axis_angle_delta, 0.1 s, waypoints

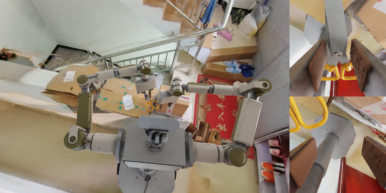R 334 -72 336, -6 10 -99, 35 -93 -11, 59. L 412 55 306, -26 -14 -95, 47 -88 0, 29. Camera -161 49 1360, 48 2 -88, 9 -100 2

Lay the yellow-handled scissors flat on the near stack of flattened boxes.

right position: -0.2 0.2 0.0; rotation: 0.38 0.27 -0.88 0.3; gripper: 5.8
left position: 0.1 0.1 0.2; rotation: 0.07 0.55 0.83 0.3; gripper: 2.3
